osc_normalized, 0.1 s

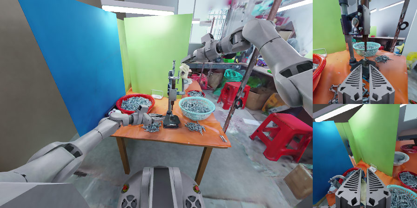R 574 -154 453, 73 55 -41, 48 -84 -26, 18. L 445 -10 88, 50 -81 -30, -85 -53 0, 25. Base. Camera -241 23 594, 87 1 -50, 1 -100 0

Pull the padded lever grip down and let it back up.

[0.003, 0.017, 0.002, 0.000, 0.000, 0.000, 0.68, 0.000, 0.000, 0.000, 0.000, 0.000, 0.000, 0.56, 0.000, 0.000, 0.000]
